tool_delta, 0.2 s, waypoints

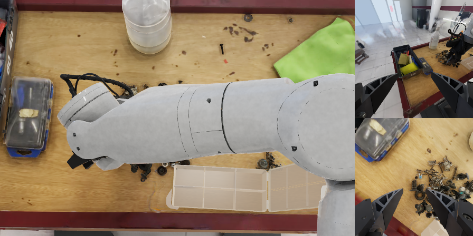R -125 858 183, -11 99 13, 78 0 63, 56. L -436 685 104, 32 59 75, 91 2 -41, 90. Camera 918, 0 96 26, 100 0 0

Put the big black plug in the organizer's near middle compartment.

R505500508500500502467
